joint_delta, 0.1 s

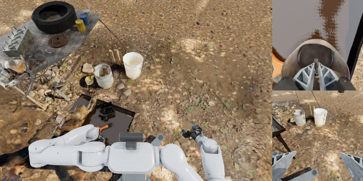R joints 5 50 -32 -120 50 7 33, 247 -406 247, 75 28 -60, 36 -93 1, 82. L joints 65 -1 -14 -127 10 31 -45, 172 306 79, 0 0 -100, -99 17 0, 6. Camera -89 -24 1336, 52 1 -86, 1 -100 0

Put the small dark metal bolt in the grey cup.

L509473510528511502514494
